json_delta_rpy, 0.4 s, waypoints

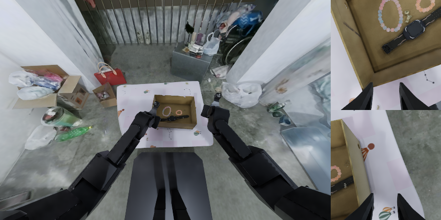R 494 -237 182, 51 -16 -85, -31 -95 -1, 29. L 455 92 149, 40 -18 -90, -43 -90 -1, 33. Base. Camera 218 25 688, 50 0 -87, 1 -100 0

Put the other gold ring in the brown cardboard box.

{"right": {"position": {"x": 0.3, "y": -0.4, "z": 0.3}, "rotation": {"roll": 0.5, "pitch": 0.6, "yaw": 0.4}, "grip": 0.30}, "left": {"position": {"x": -24.5, "y": 28.6, "z": -16.8}, "rotation": {"roll": 0.1, "pitch": 0.4, "yaw": -1.8}}, "base": {"forward": 0.0, "left": 0.0, "turn_left": 0.1}}
